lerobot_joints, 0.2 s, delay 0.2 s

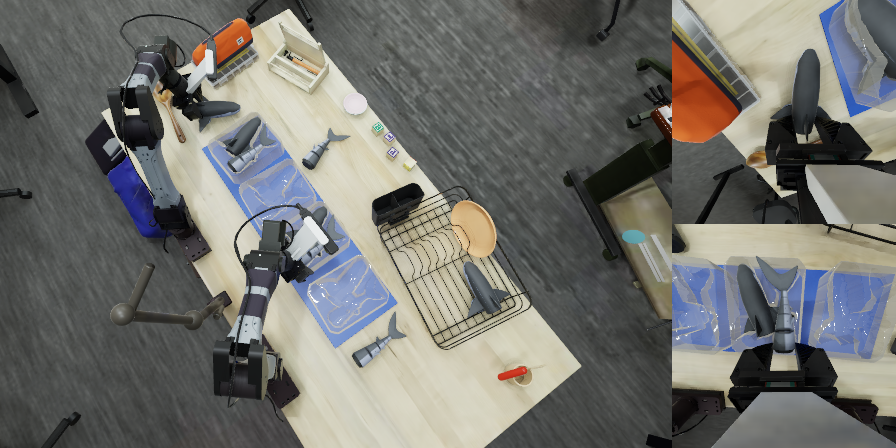R joints 50 85 56 -46 15 44, 234 -41 80, 35 3 -93, 7 -100 -1, 47. L joints 59 122 96 -64 15 89, 248 574 45, 22 -12 -97, -49 -87 0, 47. Camera 180 -306 1258, 16 24 -96, 82 -57 0
{"right_j1.pos": 49.8, "right_j2.pos": 85.1, "right_j3.pos": 56.5, "right_j4.pos": -46.4, "right_j5.pos": 14.6, "right_j6.pos": 44.1, "right_grip.pos": 51, "left_j1.pos": 59.1, "left_j2.pos": 121.8, "left_j3.pos": 95.8, "left_j4.pos": -63.7, "left_j5.pos": 14.6, "left_j6.pos": 88.7, "left_grip.pos": 51}

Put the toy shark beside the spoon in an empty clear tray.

{"right_j1.pos": 49.7, "right_j2.pos": 86.3, "right_j3.pos": 55.6, "right_j4.pos": -46.0, "right_j5.pos": 14.0, "right_j6.pos": 44.6, "right_grip.pos": 67, "left_j1.pos": 59.3, "left_j2.pos": 120.9, "left_j3.pos": 100.6, "left_j4.pos": -69.7, "left_j5.pos": 14.5, "left_j6.pos": 88.8, "left_grip.pos": 4}
